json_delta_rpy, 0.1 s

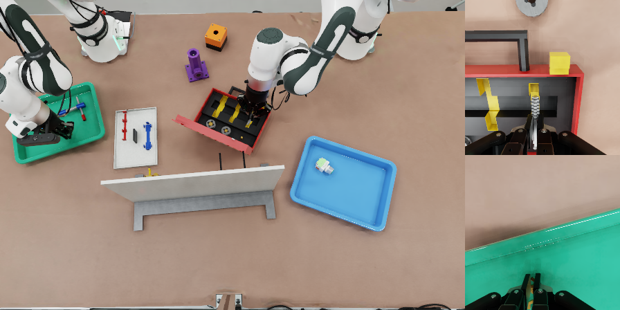R 409 -606 25, 0 0 -100, 10 -99 0, 9. L 351 93 53, 22 -10 -97, 44 90 1, 9. Camera 850 35 1043, -33 -1 -94, 0 100 -1

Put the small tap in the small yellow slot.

{"right": {"grip": 0.00}, "left": {"position": {"x": 0.1, "y": -0.4, "z": -0.3}, "grip": 0.00}}
